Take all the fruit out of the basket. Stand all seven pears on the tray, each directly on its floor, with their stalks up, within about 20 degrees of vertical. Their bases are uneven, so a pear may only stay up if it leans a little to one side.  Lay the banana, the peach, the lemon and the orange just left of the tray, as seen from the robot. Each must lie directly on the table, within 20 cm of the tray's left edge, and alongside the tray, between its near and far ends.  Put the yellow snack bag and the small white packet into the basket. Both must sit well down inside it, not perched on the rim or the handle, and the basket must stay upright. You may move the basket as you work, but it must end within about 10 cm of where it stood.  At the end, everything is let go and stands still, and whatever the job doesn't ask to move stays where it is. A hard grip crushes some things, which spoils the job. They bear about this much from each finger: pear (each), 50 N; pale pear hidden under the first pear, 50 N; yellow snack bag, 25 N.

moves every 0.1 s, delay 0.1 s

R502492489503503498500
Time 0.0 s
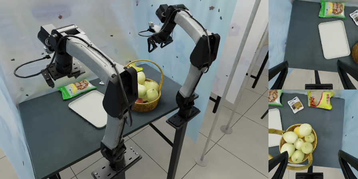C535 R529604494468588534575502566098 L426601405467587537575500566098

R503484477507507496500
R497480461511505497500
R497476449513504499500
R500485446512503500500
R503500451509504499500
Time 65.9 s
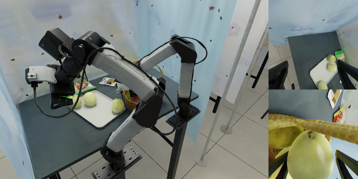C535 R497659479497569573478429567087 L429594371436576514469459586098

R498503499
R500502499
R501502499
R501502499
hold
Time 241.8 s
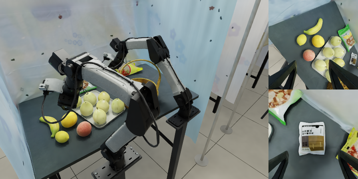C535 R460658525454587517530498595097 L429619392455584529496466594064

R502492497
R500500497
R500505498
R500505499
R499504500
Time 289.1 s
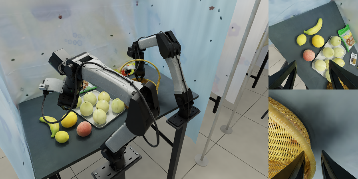C535 R507668508500600492500508600031 L429619392455584529497466594065

R500499500500500500494
R500499500500500500494
R500499500500500500494
R500499500500500500494
R500499500500500500494
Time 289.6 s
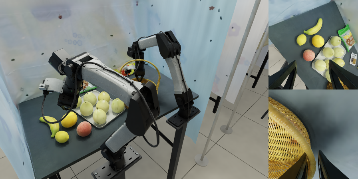C535 R507668508500600492500508600020 L429619392455584529497466594065

R500499500500500500494
R500499500500500500494
R500499500500500500494
R500499500500500500495
hold
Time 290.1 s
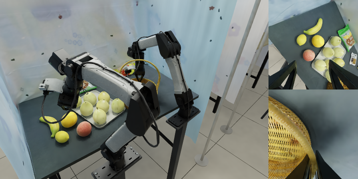C535 R507668508500600492500508600010 L429619392455584529497466594065

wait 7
R500499501
hold
R502499501
R503499501
R504499501
R505499500
R506499500
R508500500
R509502500
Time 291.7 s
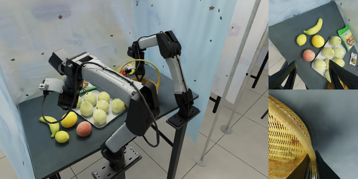C535 R508667508500600492499508600009 L429619392455584529497466594065

R511502500
R510503501
R509503501
R507503502
R506504502
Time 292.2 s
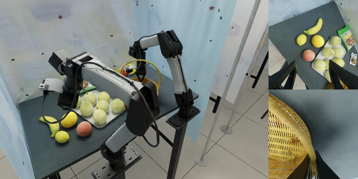C535 R510667507500600491500509600008 L429619392455584529497466594065

R505504502
R505504502
R505504502
R504503502
R502502503
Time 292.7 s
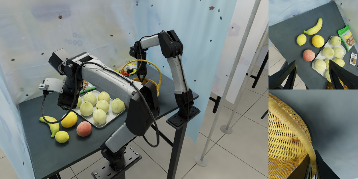C535 R511667507500600491501509600008 L429619392455584529497466594065

R500501503
R500501503
R500501503
R500501503
R500500503
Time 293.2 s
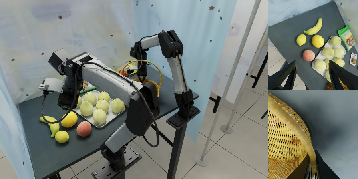C535 R511668507500600490500510600008 L429619392455584529497466594065

R500500503
R500500502
hold
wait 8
R500500501501500500537
R500500501501500500537
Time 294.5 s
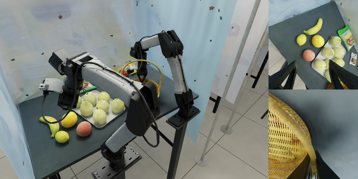C535 R511668508500600492499508600016 L429619392455584529497466594065

R500499497498501500521
R500499492496501500500
R500499492496501501500
R500499492496501501500
R500499492496501501500
R500499492496501500500
R500500493496501500500
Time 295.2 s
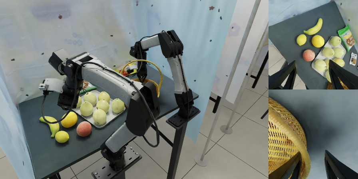C535 R511668510500600495498505600045 L429619392455584529497466594065

R501500494497501500500
R500500497
hold
hold
hold
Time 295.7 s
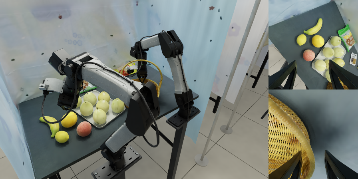C535 R511668508500600492499508600045 L429619392455584529497466594065

hold
hold
R502493498499500499500
R505486495497500498500
R505475495497500497500
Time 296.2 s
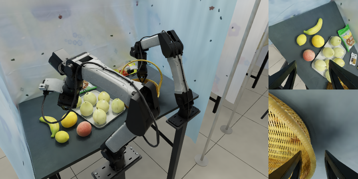C535 R512668507501600491499509600045 L429619392455584529497466594065

R504465497498500498500
R484457513505504506500
R467454525510508513500
R445461533514511520500
R432471534515513523500
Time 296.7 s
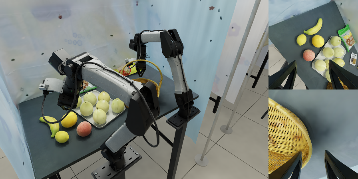C535 R507654511495600495504505600045 L429619392455584529497466594065

R422489531512513524500
R412501532512513525500
R409517530509512525500
R412529527507511523500
R423532523504509520500
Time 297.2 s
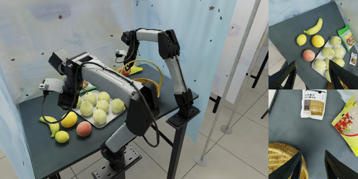C535 R484649518471595509520496598045 L429619392455584529497466594065

R433532520503507517500
R445528519503506514500
R452523520503504512500
R457517519504503511500
R460513518505501510500
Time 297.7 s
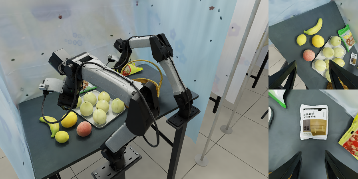C535 R469660521461592511529501596045 L429619392455584529497466594065

R465512515505500508500
R468513513504499507500
R473511511504499506500
R476510509504499506500
R478508508504499505500
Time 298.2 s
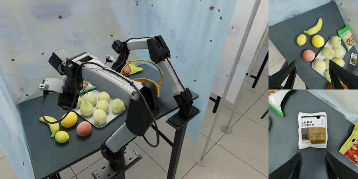C535 R464662524458590512531502595045 L429619392455584529497466594065

R478508508504498505500
R479508508504498505500
R479509508504498505500
R482508507504498504500
R487503506504499503500
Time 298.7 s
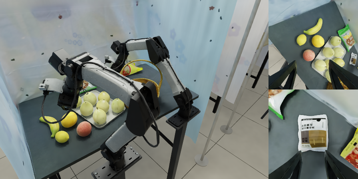C535 R462665524457589512531502595045 L429619392455584529497466594065

R491497506504500503500
R495494506503500503500
R498495504
R500497502
R502499501
